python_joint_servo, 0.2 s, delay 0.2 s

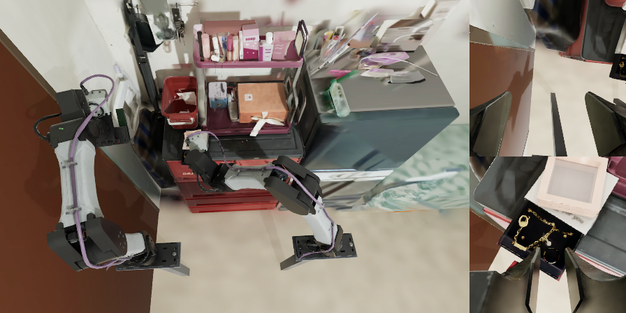R joints 60 124 78 13 31 18, 341 138 45, 80 37 -48, 42 -91 1, 28. L joints 16 79 82 -54 7 9, 327 380 234, 63 6 -78, 9 -100 0, 86. Camera -122 24 923, 47 -3 -88, -5 -100 1
right.servo_j([1.046, 2.161, 1.355, 0.218, 0.533, 0.316])
right.gripper.move(0.028)
left.servo_j([0.285, 1.382, 1.433, -0.951, 0.120, 0.149])
left.gripper.move(0.086)

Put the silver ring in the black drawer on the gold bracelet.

right.servo_j([1.047, 2.118, 1.348, 0.226, 0.524, 0.314])
left.gripper.move(0.087)
